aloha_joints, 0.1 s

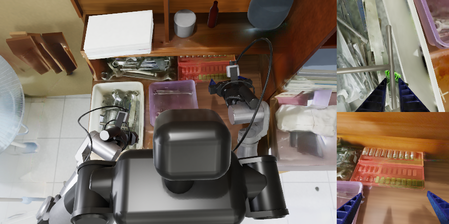R joints -10 -7 -6 -138 -13 86 -92, 438 -223 194, 80 11 -60, 13 -99 0, 103. L joints 13 39 -15 -141 27 76 69, 253 185 51, 42 -25 -87, -28 -95 14, 21. Camera -40 15 1210, 32 0 -95, -4 -100 -1
[0.235, 0.677, -0.262, -2.458, 0.474, 1.322, 1.203, 0.20, -0.171, -0.126, -0.108, -2.400, -0.230, 1.502, -1.607, 1.00]

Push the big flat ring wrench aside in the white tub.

[0.232, 0.676, -0.261, -2.466, 0.473, 1.329, 1.199, 0.20, -0.171, -0.126, -0.108, -2.400, -0.230, 1.502, -1.607, 1.00]
